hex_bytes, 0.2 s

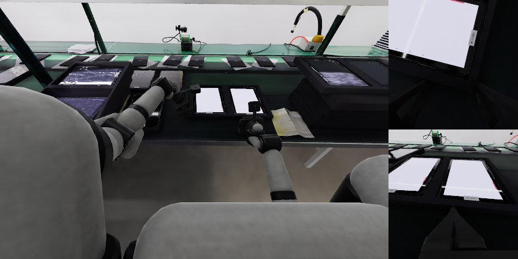R 244 484 535, -8 38 92, 100 -1 9, 0. L -23 479 593, 48 86 16, 25 4 -97, 90. Base. Camera 500, 0 72 69, 100 -1 0

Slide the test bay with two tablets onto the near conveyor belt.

801803803800800800FFF7FA7FD8018058017F801C8147FF800
